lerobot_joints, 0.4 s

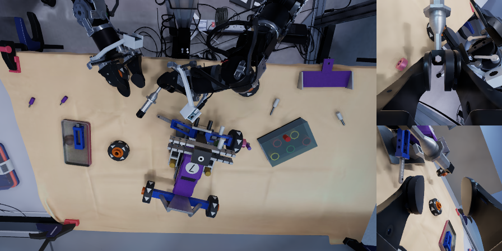R joints -37 16 1 104 -46 -14 34, 212 -140 147, 88 46 8, 16 -46 87, 45. L joints -2 -16 29 122 -58 13 67, 199 -59 146, 21 -85 -48, -48 -51 71, 14. Camera 120 12 679, 34 -2 -94, -2 100 -2
{"right_j1.pos": -37.3, "right_j2.pos": 16.3, "right_j3.pos": 0.8, "right_j4.pos": 104.5, "right_j5.pos": -45.5, "right_j6.pos": -13.6, "right_j7.pos": 34.3, "right_grip.pos": 51, "left_j1.pos": -2.0, "left_j2.pos": -15.6, "left_j3.pos": 28.8, "left_j4.pos": 122.0, "left_j5.pos": -57.7, "left_j6.pos": 13.0, "left_j7.pos": 67.4, "left_grip.pos": 15}

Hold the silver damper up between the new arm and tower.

{"right_j1.pos": -33.1, "right_j2.pos": 19.4, "right_j3.pos": 1.1, "right_j4.pos": 105.8, "right_j5.pos": -71.6, "right_j6.pos": -20.6, "right_j7.pos": 32.2, "right_grip.pos": 52, "left_j1.pos": -2.0, "left_j2.pos": -15.5, "left_j3.pos": 28.8, "left_j4.pos": 122.0, "left_j5.pos": -57.8, "left_j6.pos": 13.0, "left_j7.pos": 67.5, "left_grip.pos": 0}
